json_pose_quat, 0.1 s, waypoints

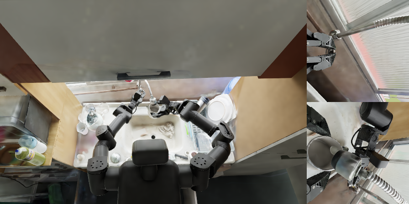R 530 -31 313, 33 71 -62, 91 -42 1, 86. L 738 41 236, 85 -37 -37, -47 -85 -24, 10. Camera -101 -3 1561, 48 -3 -88, -3 -100 1
{"right": {"position": [0.530, -0.031, 0.313], "rotation": [0.231, -0.759, -0.485, -0.368], "gripper": 0.086}, "left": {"position": [0.738, 0.041, 0.236], "rotation": [0.041, 0.782, -0.272, 0.559], "gripper": 0.010}}

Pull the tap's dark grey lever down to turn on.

{"right": {"rotation": [0.231, -0.758, -0.486, -0.368], "gripper": 0.044}, "left": {"position": [0.737, 0.044, 0.234], "rotation": [0.039, 0.784, -0.272, 0.557], "gripper": 0.023}}
